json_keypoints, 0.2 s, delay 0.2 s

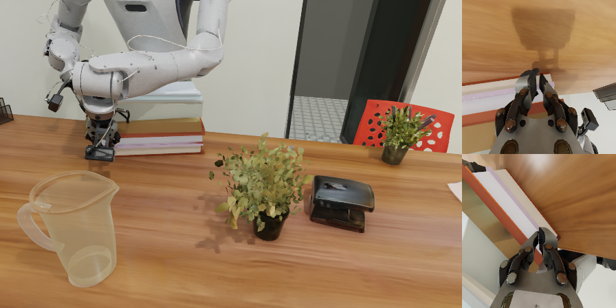R 222 -129 62, 28 55 -78, -45 -64 -62, 0. L 400 -13 42, -20 -22 -95, 31 -94 15, 0. Camera 1110 466 498, -86 -12 -50, -16 99 4
{"right": {"points": [188.2, -195.2, 155.8, 226.5, -122.2, 68.0, 217.4, -135.1, 55.7]}, "left": {"points": [423.7, 13.9, 156.3, 402.8, -22.3, 43.4, 396.6, -3.6, 40.3]}}

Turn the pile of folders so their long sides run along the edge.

{"right": {"points": [173.2, -188.7, 155.4, 210.7, -115.2, 67.6, 201.0, -127.7, 55.3]}, "left": {"points": [411.2, 4.3, 161.4, 387.4, -33.1, 49.4, 381.8, -14.2, 46.1]}}
